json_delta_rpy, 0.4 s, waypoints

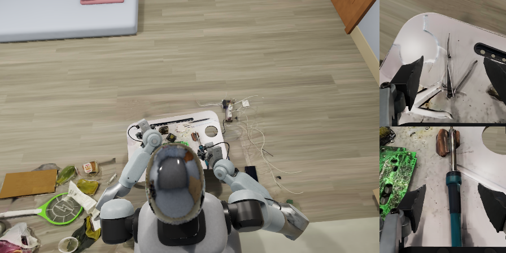R 402 -132 69, 65 23 -72, 21 -97 -12, 59. L 545 212 89, 56 29 -77, 46 -89 0, 66. Camera -80 -25 1319, 45 -3 -89, -8 -100 -1

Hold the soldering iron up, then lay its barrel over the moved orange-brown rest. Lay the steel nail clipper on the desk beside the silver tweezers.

{"right": {"position": {"x": -1.0, "y": -0.5, "z": -1.4}, "rotation": {"roll": 0.2, "pitch": 0.2, "yaw": -0.2}, "grip": 0.63}, "left": {"position": {"x": -6.3, "y": -1.8, "z": -16.4}, "rotation": {"roll": -1.0, "pitch": 1.6, "yaw": 2.6}}}
